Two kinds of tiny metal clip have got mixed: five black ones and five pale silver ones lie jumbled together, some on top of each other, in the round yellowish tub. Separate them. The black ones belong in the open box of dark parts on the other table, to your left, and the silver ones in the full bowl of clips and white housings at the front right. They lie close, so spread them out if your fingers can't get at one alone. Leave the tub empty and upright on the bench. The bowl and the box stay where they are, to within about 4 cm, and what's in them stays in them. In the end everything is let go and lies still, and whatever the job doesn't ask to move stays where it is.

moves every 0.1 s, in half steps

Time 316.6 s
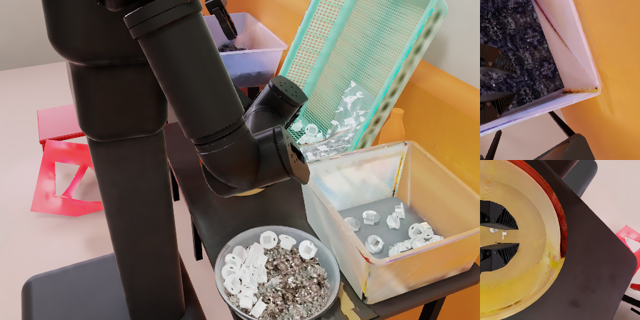C536 R494671478458587526552500586020e502597380 L494637619545589495492498400027e414562559

R500500500500502500481 L488464371501534498500
R498502499499500502488 L481494354497534501500
R499502497499500502490 L480498355498532499500
R501488498500500500490 L481508358498532499500
R501476498500500500490 L479516357498532499500
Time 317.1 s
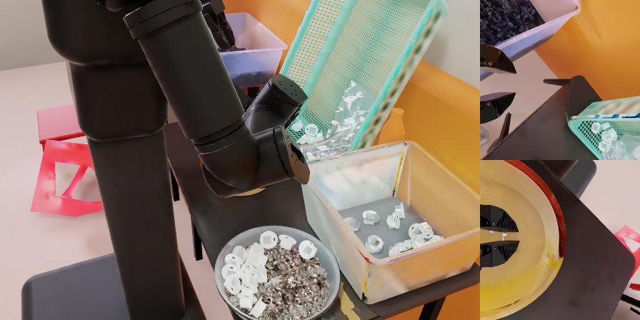C536 R494669478457587526552500585012e502597378 L491633582543588481461499408027e393558554

R515458490500514500490 L479520357499532497500
R529446479500526500490 L479522357497532496500
R549450465502530501490e500490445 L479524357496532498500
R564460457502532501490 L480524360498530499500
R556476464500524500490 L480522369498528499500
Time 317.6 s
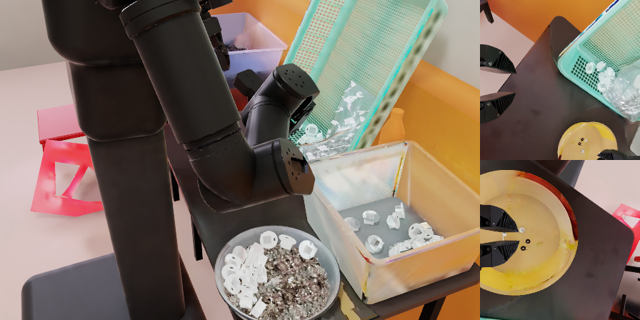C536 R505659470464587535570500571012e502595368 L487638547538587470438500422027e384560547

R531482480500514500490 L481520379496526498500
R512492491500506500490 L487514415498518499500
R505498496 L489510444498512499500
L494504477500506500500
L497502489
